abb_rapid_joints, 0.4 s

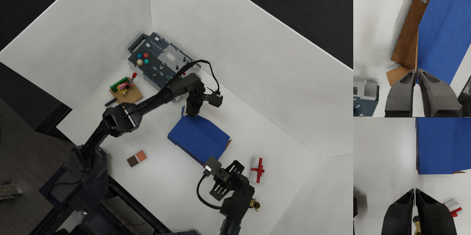R joints 12 -8 19 17 75 -81, 305 -168 277, 0 30 -95, 100 0 0, 0. L joints -19 41 -35 -21 92 46, 464 64 184, -24 -29 -93, -86 -37 34, 2. Camera 205 -39 1269, 17 13 -98, 64 -77 1
T_ROB_R: MoveAbsJ [11.6,-8.2,19.0,16.6,75.5,-80.9], vmax, fine, tool0;
T_ROB_R: g_MoveTo 0.0;
T_ROB_L: MoveAbsJ [-18.7,41.2,-35.1,-20.5,91.7,46.5], vmax, fine, tool0;
T_ROB_L: g_MoveTo 2.2;

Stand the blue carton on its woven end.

T_ROB_L: MoveAbsJ [-19.7,36.6,-26.7,-19.6,86.0,47.2], vmax, fine, tool0;
T_ROB_L: g_MoveTo 0.0;
